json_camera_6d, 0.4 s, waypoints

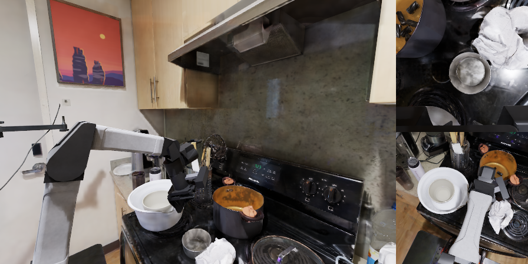R -68 280 596, 33 91 25, -21 32 -92, 30. Camera 530, -1 -99 -14
{"arm": {"position": [-0.068, 0.280, 0.596], "rotation": [0.922, -0.249, -0.296, -0.209, 0.322, -0.923], "gripper": 0.030}}

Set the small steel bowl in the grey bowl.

{"arm": {"position": [-0.063, 0.340, 0.578], "rotation": [0.618, -0.176, -0.766, -0.728, 0.241, -0.642], "gripper": 0.030}}
